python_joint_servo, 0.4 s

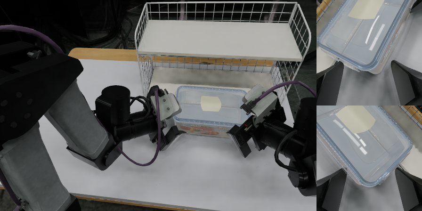R joints 3 83 9 51 -34 -32, 305 -133 60, 73 60 -32, 68 -67 30, 84. L joints -20 100 15 68 34 28, 303 35 56, 55 -80 -24, -82 -48 -30, 79. Camera -78 -2 563, 64 14 -76, 14 -99 -6
right.servo_j([0.053, 1.452, 0.164, 0.887, -0.596, -0.557])
right.gripper.move(0.084)
left.servo_j([-0.343, 1.749, 0.262, 1.183, 0.599, 0.490])
left.gripper.move(0.079)

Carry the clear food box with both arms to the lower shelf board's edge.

right.servo_j([0.071, 1.568, 0.134, 1.054, -0.744, -0.571])
right.gripper.move(0.082)
left.servo_j([-0.350, 1.892, 0.306, 1.416, 0.684, 0.481])
left.gripper.move(0.078)
